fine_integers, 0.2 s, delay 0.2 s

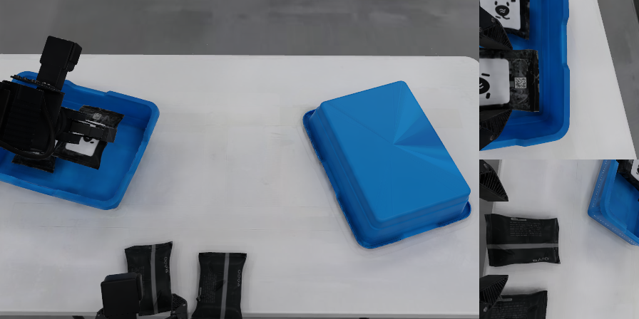R 266 143 59, 59 15 -79, 18 -98 -5, 90. L 571 281 101, 45 -9 -89, -24 -97 -3, 74. Camera 129 -21 845, 46 2 -89, 5 -100 0
26598,14250,5858,-28659,-2317,-9643,8958,57063,28059,10095,29946,-3802,7374,7418

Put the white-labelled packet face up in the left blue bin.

26923,14367,5231,-28845,-2300,-9509,8996,57186,28405,8864,30033,-3793,7395,3416
